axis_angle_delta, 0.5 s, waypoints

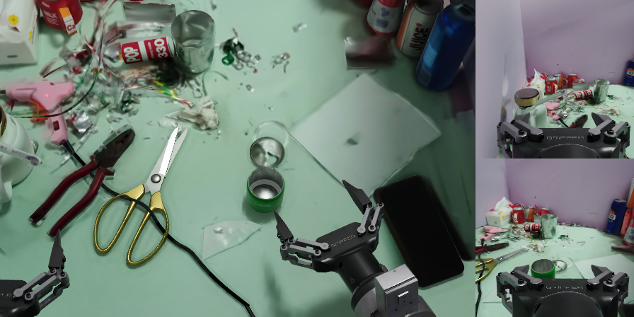R 452 -142 99, 90 28 -34, 30 -95 0, 102. L 422 230 176, 96 -13 -26, -14 -99 -2, 102. Camera 84 1 1017, 43 -5 -90, -12 -99 0

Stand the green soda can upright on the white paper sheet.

right position: 1.1 3.8 -3.2; rotation: -0.17 0.35 0.92 5.0
